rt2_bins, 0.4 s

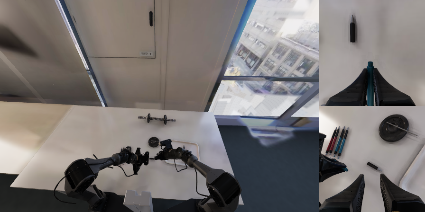R 261 -32 121, 28 55 -78, 50 -78 -37, 26. L 224 99 55, 21 -21 -96, -98 -2 -21, 9. Camera -100 -42 952, 71 4 -71, 6 -100 1

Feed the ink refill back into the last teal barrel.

0 166 127 121 105 121 179 189 134 136 128 127 87 99 255
